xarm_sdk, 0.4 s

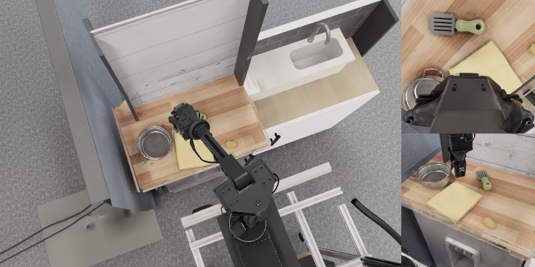R 284 65 79, 1 2 -100, -72 -69 -2, 33. Camera 42 108 975, 24 -9 -97, -34 -94 0
arm.set_servo_cartesian([283.7, 64.8, 79.3, -178.8, 0.3, -46.3])
arm.set_gripper_position(500)

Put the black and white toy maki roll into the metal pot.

arm.set_servo_cartesian([292.2, 155.9, 67.9, -179.4, 0.3, -43.1])
arm.set_gripper_position(0)
